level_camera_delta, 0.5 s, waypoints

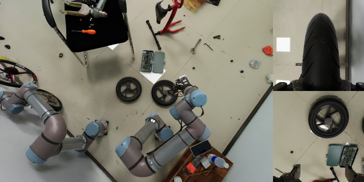R 291 910 238, 4 88 47, -100 0 8, 87. L -894 1077 172, 8 99 9, -66 12 -74, 58. Camera 1334, -4 98 21, 100 4 0

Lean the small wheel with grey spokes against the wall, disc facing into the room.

L499502499500500500466
